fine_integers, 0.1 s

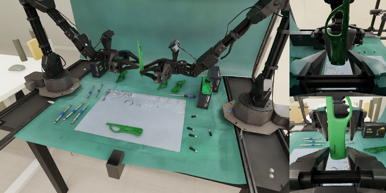R 8 -8 177, 0 100 -9, 100 0 0, 34. L 11 25 200, 2 -100 -6, -100 -2 0, 44. Camera -630 -188 493, 79 22 -57, 27 -96 -1
815,-813,17704,-12710,-12780,-11653,3431,1129,2545,19953,12707,-12467,11896,4412

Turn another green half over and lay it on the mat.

829,-813,17704,-12711,-12780,-11656,2398,874,1503,20547,12515,-12382,11912,4534
